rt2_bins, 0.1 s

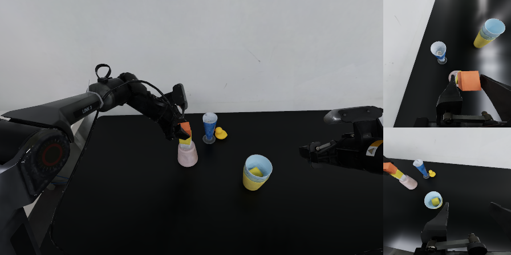R 282 -261 237, 63 8 -77, 13 -99 0, 83. L 416 73 170, 9 -57 -81, -99 -16 0, 55. Camera 20 33 629, 66 2 -75, -1 -100 -4

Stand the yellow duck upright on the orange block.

0 134 132 127 125 131 135 44 127 132 134 128 128 128 115
